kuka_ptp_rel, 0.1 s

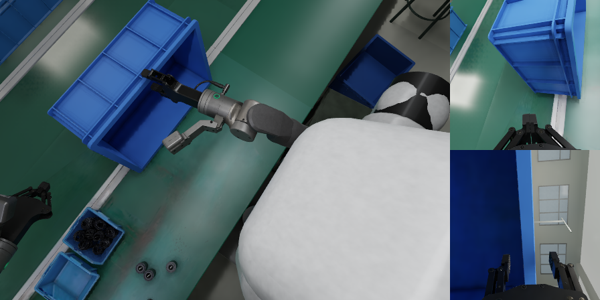R joints -15 8 -22 -128 -93 16 27, 461 -96 308, 98 16 -10, 11 -1 99, 53. L joints -45 64 42 -85 -34 10 -61, 513 240 284, 38 -74 -56, -92 -29 -25, 0. Camera 147 50 889, 12 -18 -98, -82 -57 0

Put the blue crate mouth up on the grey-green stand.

R: PTP_REL {A1 1.94, A2 -0.23, A3 -0.05, A4 2.03, A5 0.60, A6 0.18, A7 -0.47}
R: GRIP(46.1)
